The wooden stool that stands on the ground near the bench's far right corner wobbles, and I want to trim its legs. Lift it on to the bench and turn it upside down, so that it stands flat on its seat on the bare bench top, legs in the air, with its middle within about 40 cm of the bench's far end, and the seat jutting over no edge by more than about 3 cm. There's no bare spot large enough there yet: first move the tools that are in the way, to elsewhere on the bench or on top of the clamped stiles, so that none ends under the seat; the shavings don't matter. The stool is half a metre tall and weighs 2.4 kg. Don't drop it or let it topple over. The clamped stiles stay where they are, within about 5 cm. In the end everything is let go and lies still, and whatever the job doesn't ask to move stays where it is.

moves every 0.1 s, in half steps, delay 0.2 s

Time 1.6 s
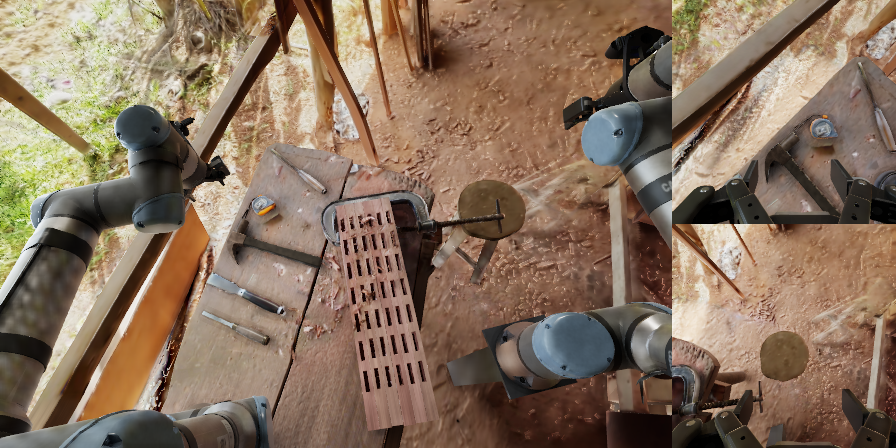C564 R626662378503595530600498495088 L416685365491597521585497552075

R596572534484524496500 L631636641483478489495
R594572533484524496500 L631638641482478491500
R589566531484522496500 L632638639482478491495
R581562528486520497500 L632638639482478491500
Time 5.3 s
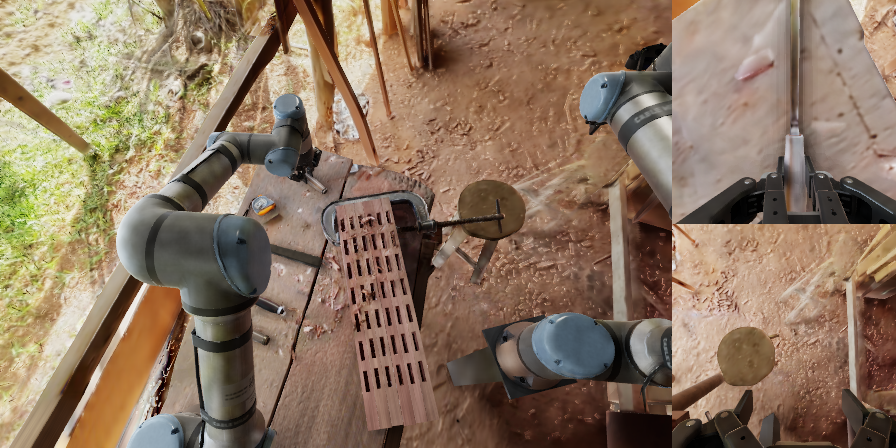C564 R652681387512598514596492473088 L462741406500600501570500571023

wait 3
L499482497
L499464497
L499426485
L500388478500498500490
L498384431500492500490
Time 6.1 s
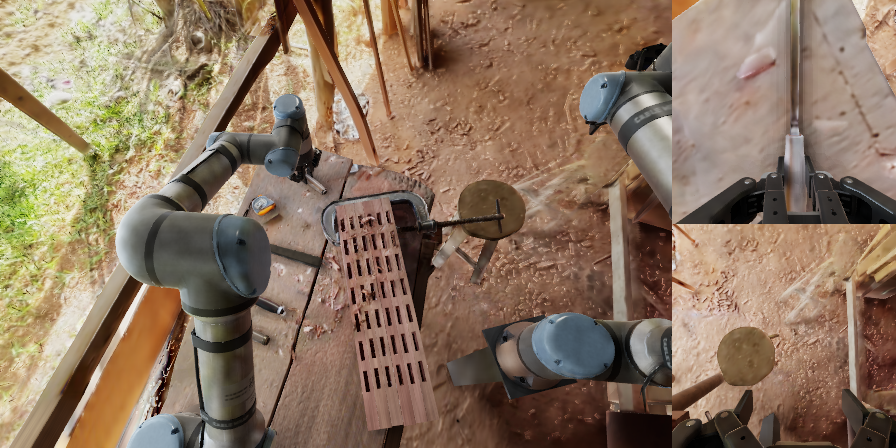C564 R652681387512598514596492473088 L462740405500600499570501571023

L498396386500488500490
L496428338500484500490
L495454308500480500490
L494472293503478499490
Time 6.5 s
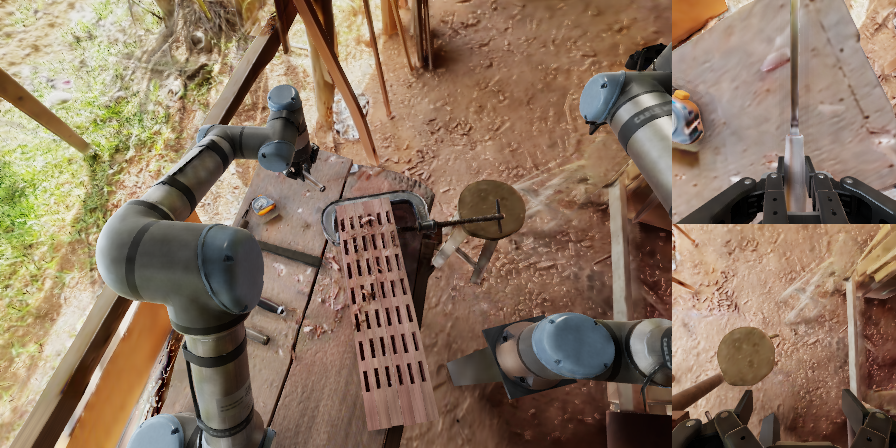C564 R652681387512598514596492473088 L462727393500600499567501574023

L494484282503478499490
L493490278503478499490
L492494275502476501490
L492494275500476500490
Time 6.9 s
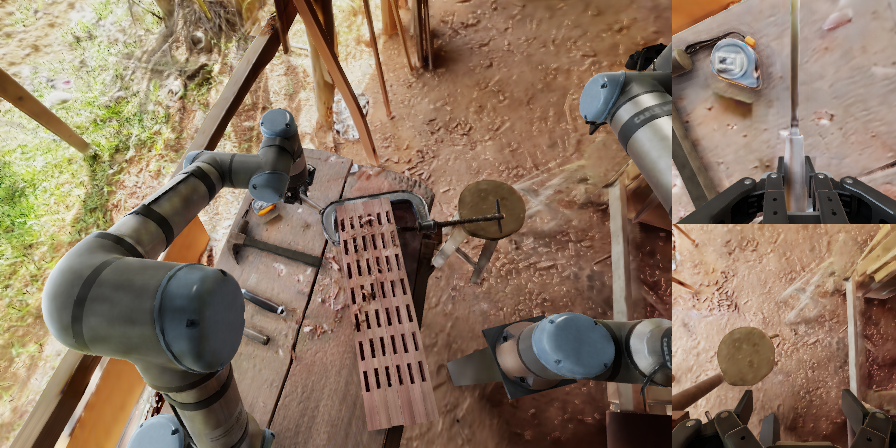C564 R652681387512598514596492473088 L461725371500600500561500580023

L492496275500476500490
L493500278500478500490
L492506281500478500490
L494536316502482501490
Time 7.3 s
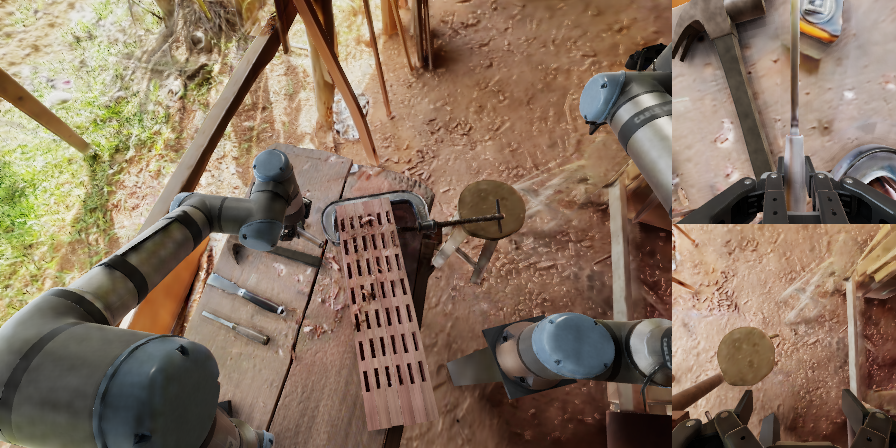C564 R652681387512598514596492473088 L460724341500600499552501586023

L495566353502484501490
L496586402502490501490
L498596442500494500490
L499580470
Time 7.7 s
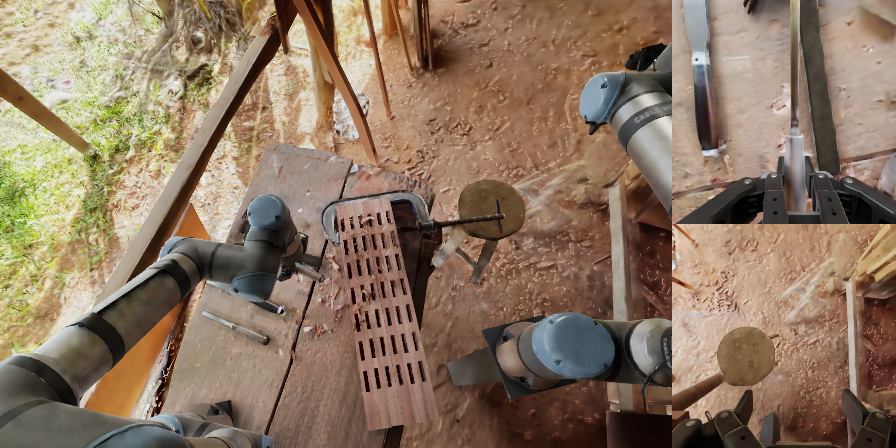C564 R652681387512598514596492473088 L460731322500600500546500589023

L499562485
L500538494
L501520498
L500510500501500498520
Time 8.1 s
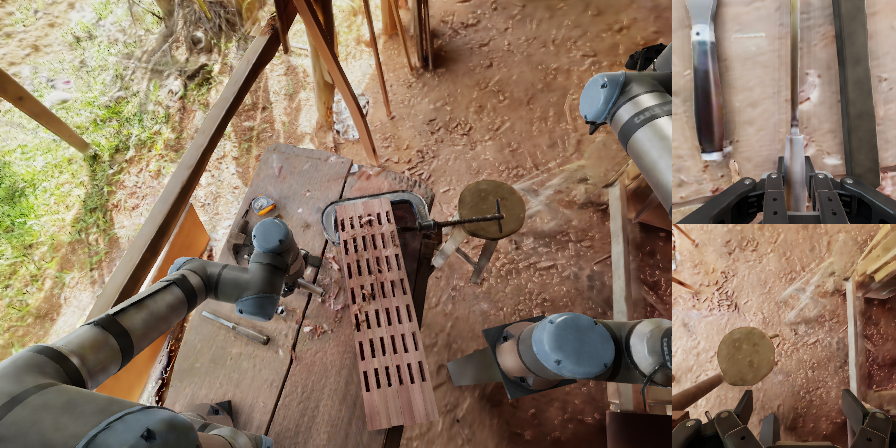C564 R652681387512598514596492473088 L459739319500600499545501589023

L500504500503500499520
L500500500502500501520
L499500502500500500520
L499498502500500500513
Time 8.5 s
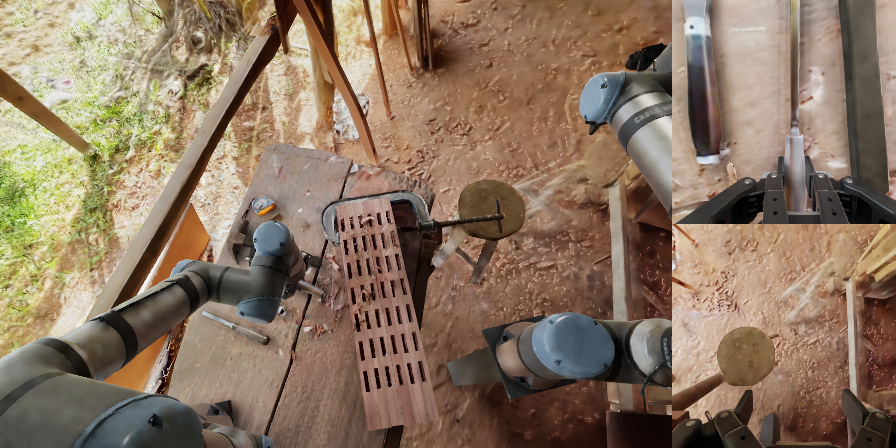C564 R652681387512598514596492473088 L460740319500600500545500589036

hold
hold
hold
R504512501494510504500 L500480500
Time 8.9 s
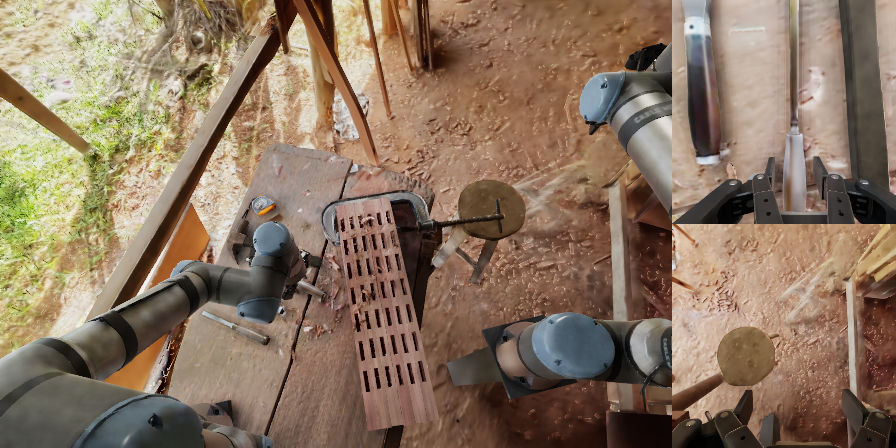C564 R652681387512598514596492473088 L460740319500600500545500589043

R507524505488518508500 L500464500
R512550509476536519500 L500428500
R515574512465550525500 L500398500
R514598514455562530500 L500374500
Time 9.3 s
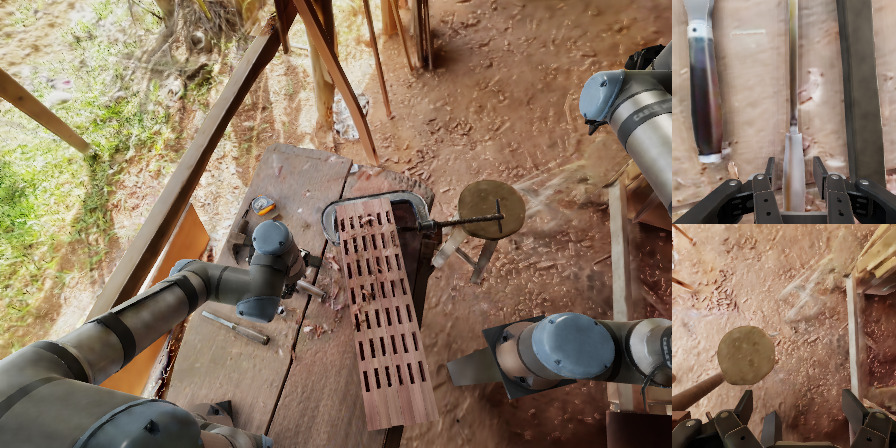C564 R653684388509599508594494466088 L459736319500600500545500589043

R514616514447572534500 L500358500
R512626513441578533495 L501370498
R509632510439580533495 L501386498
R510632508435582531493 L501420498
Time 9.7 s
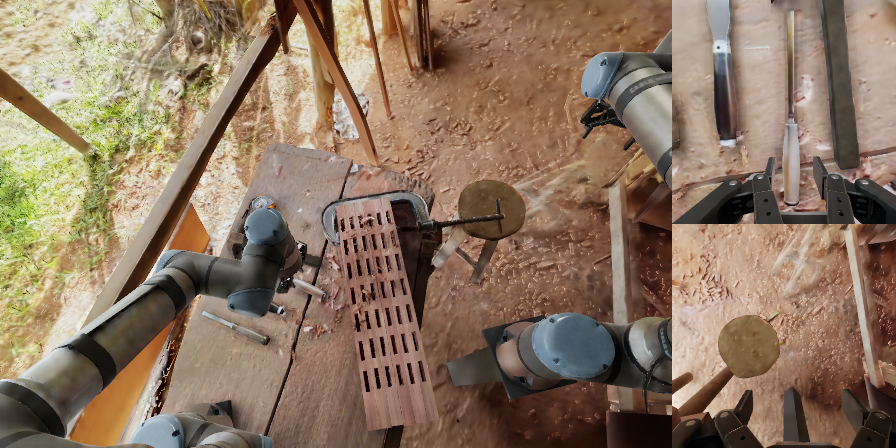C564 R654696389497599490584497446088 L459722319500600500545500589043

R508630507435584531490 L501450498
R511624506434584529495 L501474498
R512620509434584527500 L501488498
R515614510433584524500 L500496500
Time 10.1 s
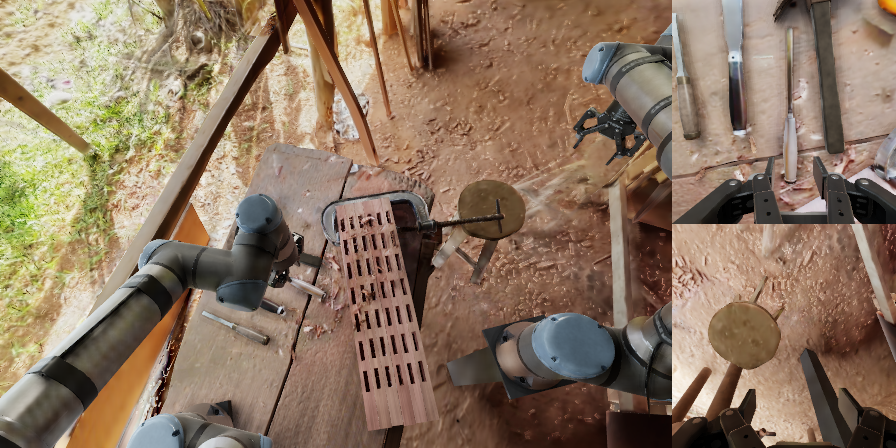C564 R655712390477592468562489422082 L459713319500600500545500589043

R519612511433586524500 L500500500
R523608513434586522500
R524606515432586522500 L500506500
R527604519432584522500 L500504500
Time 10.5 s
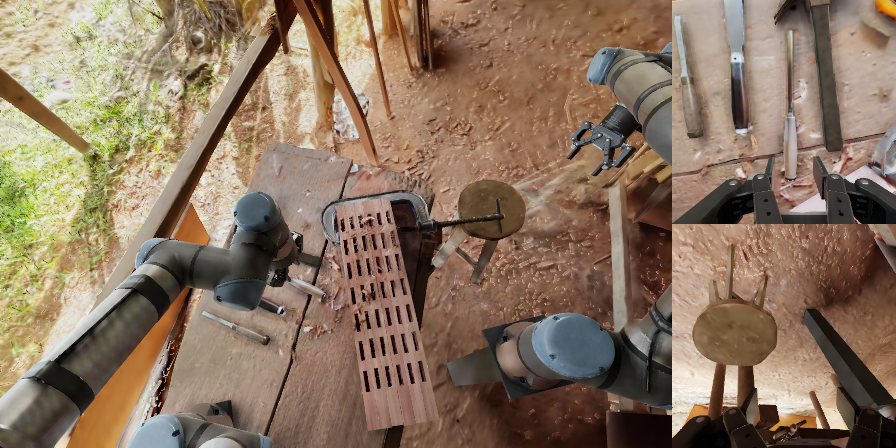C564 R657727392451576457530468410079 L459712319500600500545500589043

R529604519430582523500 L500504500
R528606521430582523495 L501504498
R528608521427580524495 L501504498
R523616524426578526494
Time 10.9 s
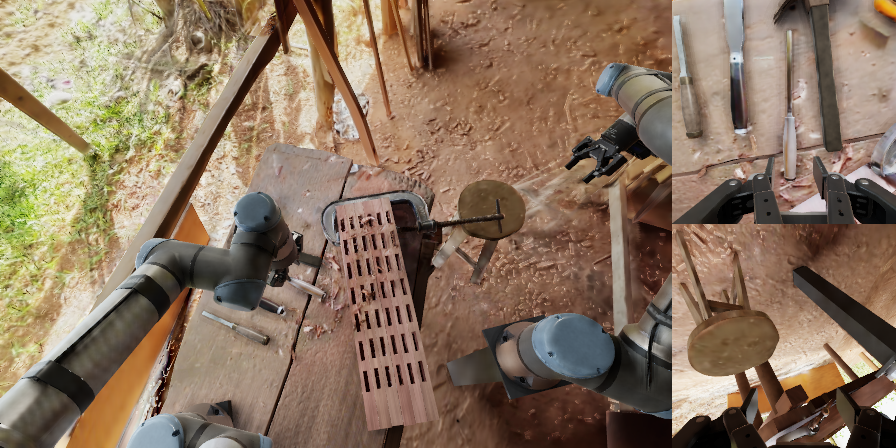C564 R660738394432560458506447415079 L459712319500600500545500589043

R521620523424576525490
R513632522422574526495
R507640522421570528500
R493652519418568531500
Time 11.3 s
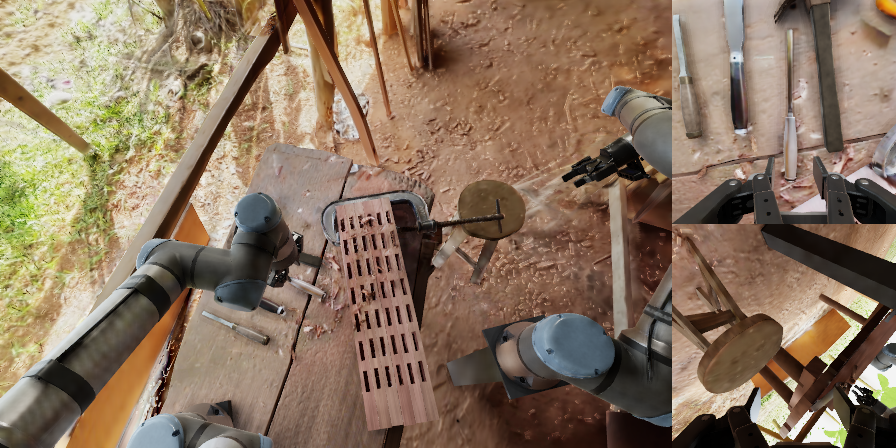C564 R663752396414540468488423437074 L459713319500600500545500589043

R481664516417564533500
R472660511422556531500
R466654506427548528500
R468626501442536523500
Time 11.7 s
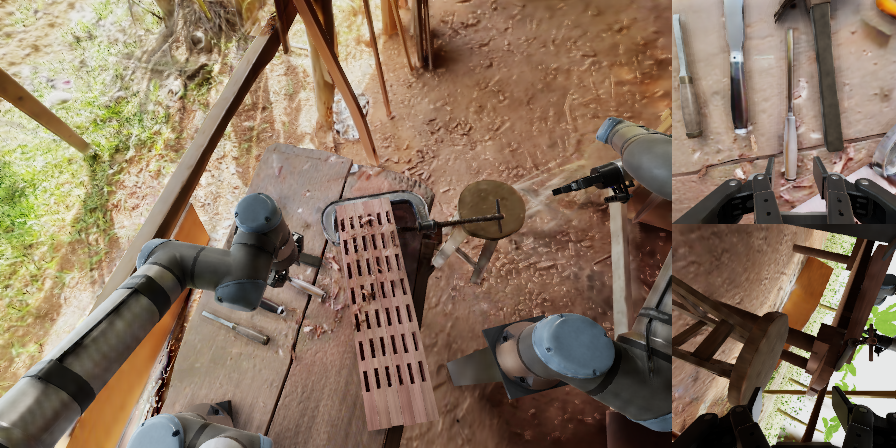C564 R661773399403517485487404474072 L460713319500600500545500589043

R470600500454526519500
R479566499470516512500
R488538498482510508500
R494520500490506503500
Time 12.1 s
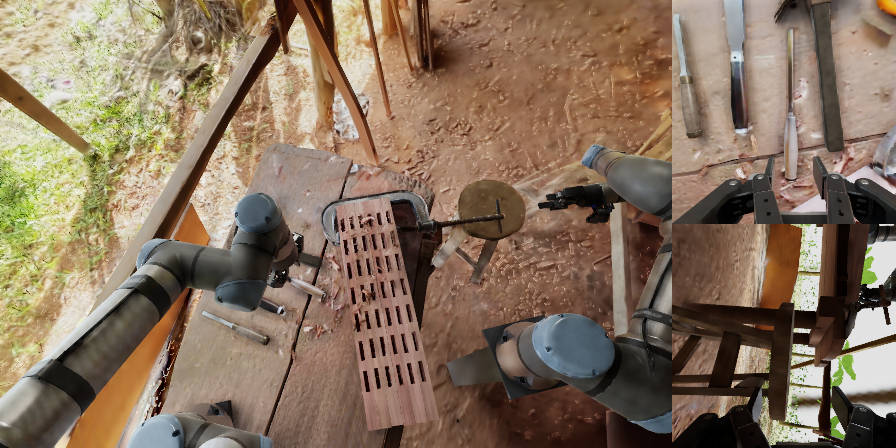C564 R657785399400507494493400494072 L460713318500600500545500589043

R498510499
R500504500
hold
hold
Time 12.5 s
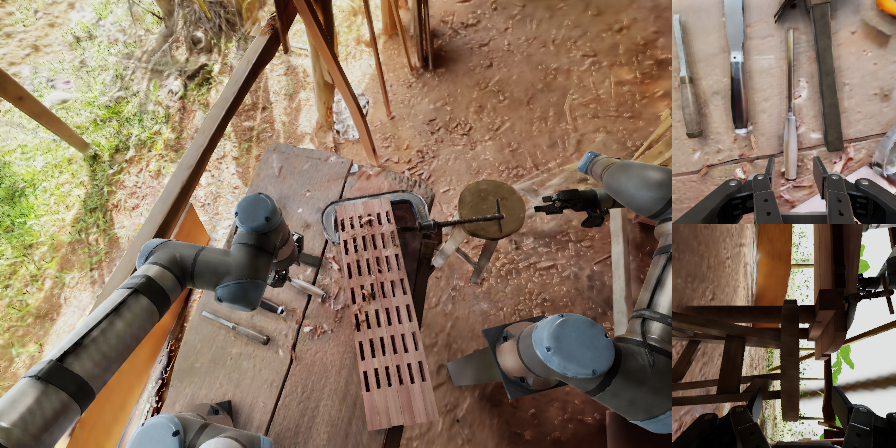C564 R657787399400506497494400498072 L460713319500600500545500589043

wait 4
R481502499499498502500
R460506498
R429510497500498504500
R403512498500496504500
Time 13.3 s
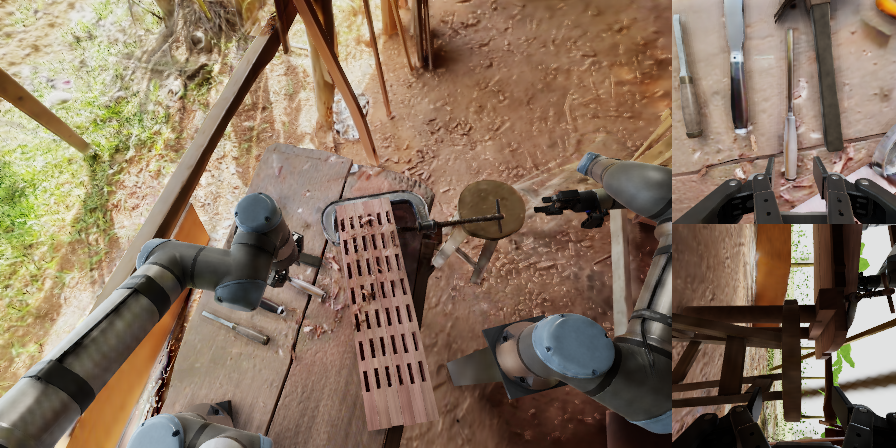C564 R655788398400505497495400499072 L460713319500600500545500589043

R392510498
R388508497
R401504497
R413502498
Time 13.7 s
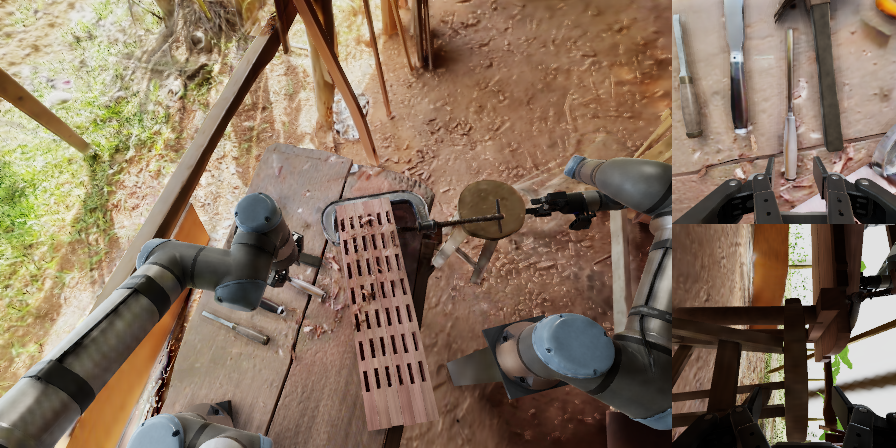C564 R643790398400504495496400499072 L460713319500600500545500589043

R441498499502500501460
R461498501502500501460
R478496500502500501460
R489496500
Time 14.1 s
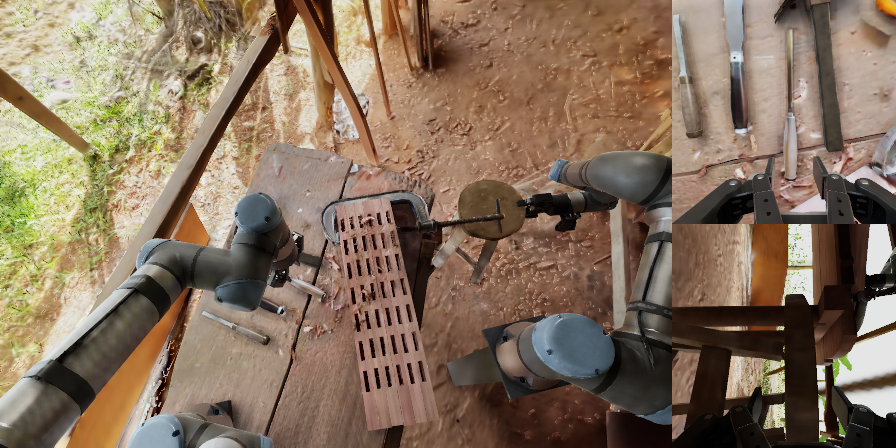C564 R635790398400503495497400499072 L460713319500600500545500589043

R495496502500500500460
R497498501500500500460
R499498502500500500468
R499498502500500500468
